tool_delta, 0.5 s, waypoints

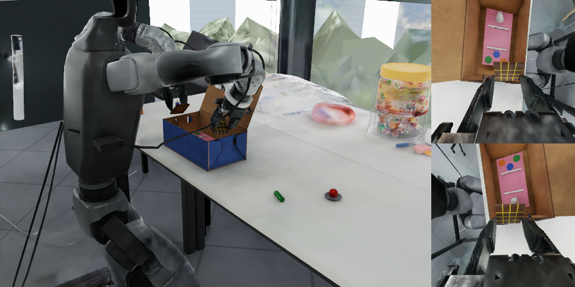R 12 368 1033, -38 85 37, 87 18 46, 41. L -109 368 1199, 20 87 -45, -76 -15 -64, 41. Camera 479, 0 37 93, 100 1 0

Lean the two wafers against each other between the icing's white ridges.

R548514573493529477489 L548482568508530518489
